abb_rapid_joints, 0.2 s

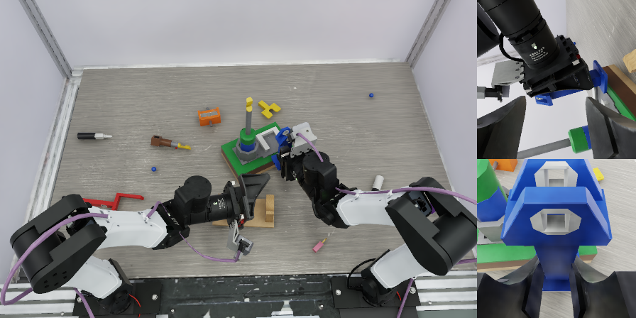R joints 35 86 24 45 14 3, 340 -111 96, 90 35 -27, 36 -93 0, 24. L joints -53 83 25 44 23 105, 217 -41 155, 22 -95 -23, 11 26 -96, 62. Camera -182 16 959, 51 -1 -86, -3 -100 -1
T_ROB_R: MoveAbsJ [35.1,85.6,24.1,45.3,13.5,3.5], vmax, fine, tool0;
T_ROB_R: g_MoveTo 23.9;
T_ROB_L: MoveAbsJ [-53.4,83.0,25.0,43.6,22.8,105.3], vmax, fine, tool0;
T_ROB_L: g_MoveTo 61.7;

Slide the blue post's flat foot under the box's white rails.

T_ROB_R: MoveAbsJ [33.2,86.5,26.5,45.0,8.8,2.7], vmax, fine, tool0;
T_ROB_R: g_MoveTo 13.0;
